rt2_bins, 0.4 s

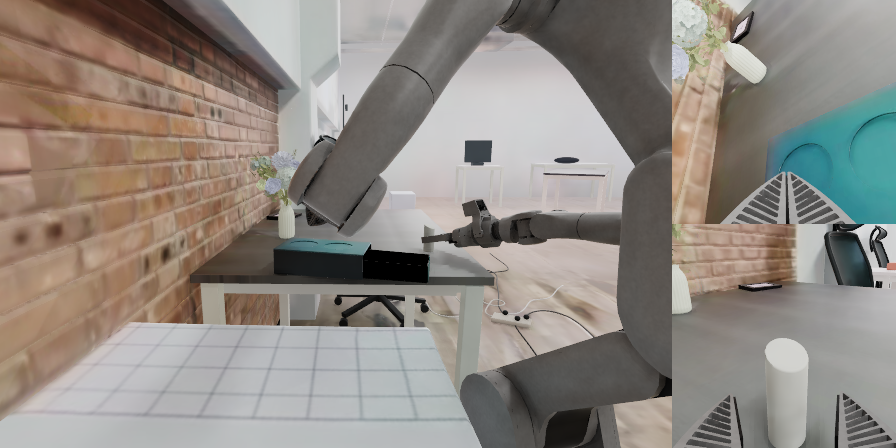R 626 -134 48, 93 26 -27, 27 -96 0, 75. L 535 295 145, 84 5 -53, -37 -67 -65, 0. Camera -512 556 336, 94 -29 -18, -30 -95 0

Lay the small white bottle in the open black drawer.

0 140 131 125 128 128 129 189 128 128 128 128 128 128 255
